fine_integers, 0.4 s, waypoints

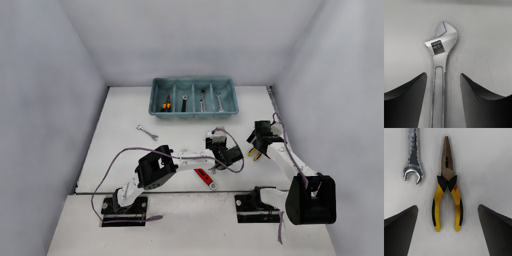R 262 -367 66, 44 -48 -76, -73 -69 1, 88. L 272 -118 63, 87 5 -48, 6 -100 0, 50. Camera -109 9 852, 53 -2 -85, -2 -100 1
26210,-36742,6580,24826,-10620,9163,8788,27210,-11780,6288,-26803,-805,-15803,4974

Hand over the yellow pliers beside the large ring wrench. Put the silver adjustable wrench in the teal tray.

26208,-36753,6584,24842,-10616,9156,8820,26652,-10821,1514,-26480,-790,-15642,4962
